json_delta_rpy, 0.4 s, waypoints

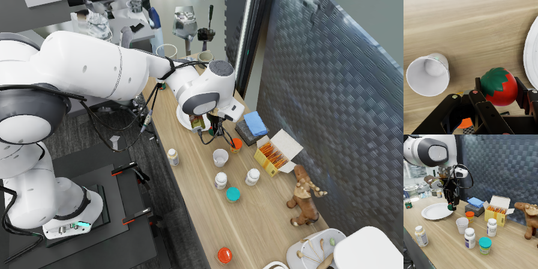R 580 63 109, 0 3 -100, 16 99 3, 43. Camera 355 -364 873, 19 48 -85, 93 -37 0

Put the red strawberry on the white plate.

{"arm": {"position": {"x": 4.3, "y": 159.6, "z": -33.0}, "rotation": {"roll": -1.8, "pitch": -0.8, "yaw": 9.1}, "grip": 0.02}}
